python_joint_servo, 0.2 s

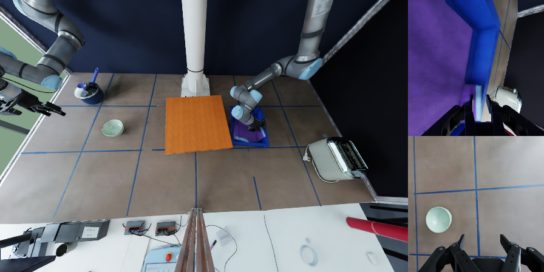R joints 91 -99 97 -89 138 2, 423 -826 201, -1 7 -100, -5 -100 -7, 87. L joints -34 -114 -94 -59 -81 116, 472 504 59, 10 80 -59, -12 60 79, 36. Camera 861 -1 815, -41 7 -91, 5 100 5
right.servo_j([1.591, -1.723, 1.698, -1.548, 2.406, 0.041])
right.gripper.move(0.087)
left.servo_j([-0.595, -1.988, -1.636, -1.036, -1.412, 2.024])
left.gripper.move(0.036)

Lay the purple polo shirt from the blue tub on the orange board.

left.servo_j([-0.596, -1.982, -1.630, -1.047, -1.412, 2.025])
